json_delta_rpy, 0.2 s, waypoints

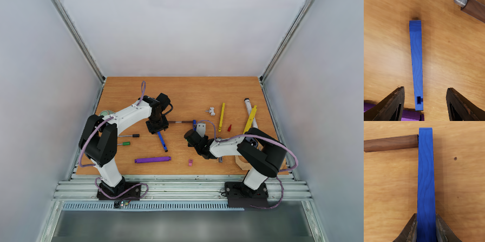R 285 -72 24, 70 10 -70, 0 -99 -14, 14. L 286 119 85, 1 -6 -100, 39 -92 6, 43. Camera -107 4 858, 51 0 -86, 0 -100 0

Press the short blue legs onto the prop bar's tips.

{"right": {"position": {"x": 0.0, "y": 0.0, "z": -0.1}, "grip": 0.00}, "left": {"position": {"x": 1.1, "y": 9.0, "z": -1.8}, "rotation": {"roll": 3.4, "pitch": 0.5, "yaw": 1.1}}}
